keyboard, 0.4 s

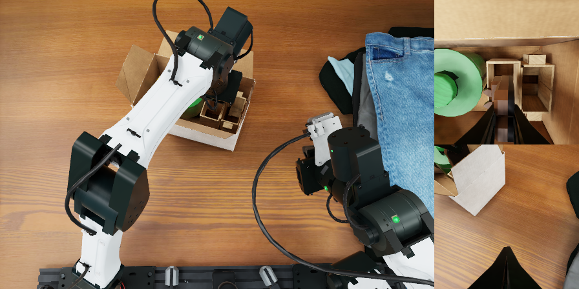R 187 663 214, -22 74 64, 94 -1 33, 0. L 15 722 369, 7 97 24, 95 0 -30, 16. Camera 866, 2 95 32, 100 -2 0

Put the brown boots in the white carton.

L> d3 f1 w2 i1 l1 x5
